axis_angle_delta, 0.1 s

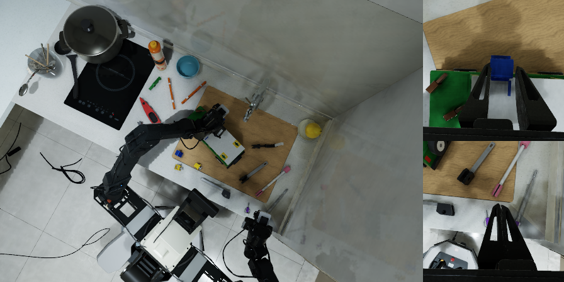R 296 -201 200, 67 24 -70, 34 -94 0, 0. L 493 170 155, 62 -5 -78, -9 -100 0, 24. Camera 237 8 1458, 12 10 -99, 65 -76 1

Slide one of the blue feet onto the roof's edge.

right position: 0.0 0.0 0.0
left position: -0.1 0.1 -0.7; rotation: -0.32 -0.83 0.46 0.4; gripper: 0.0
